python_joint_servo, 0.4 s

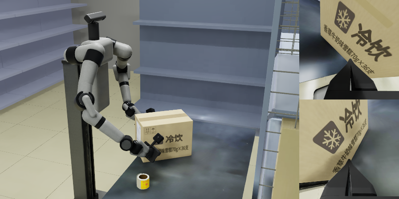R joints -11 43 -39 -75 31 -5 -54, 392 -121 73, 14 87 -47, 86 -34 -37, 0. L joints 22 60 -45 -109 47 -29 2, 275 114 75, 80 -47 -38, -27 -84 47, 0. Camera 923 -1650 967, -33 88 -34, 94 35 0
right.servo_j([-0.186, 0.757, -0.689, -1.301, 0.547, -0.081, -0.941])
right.gripper.move(0.000)
left.servo_j([0.380, 1.056, -0.788, -1.896, 0.826, -0.512, 0.036])
left.gripper.move(0.000)

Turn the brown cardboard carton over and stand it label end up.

right.servo_j([-0.195, 0.704, -0.670, -1.243, 0.522, -0.079, -0.996])
left.servo_j([0.421, 1.013, -0.793, -1.884, 0.774, -0.557, 0.099])
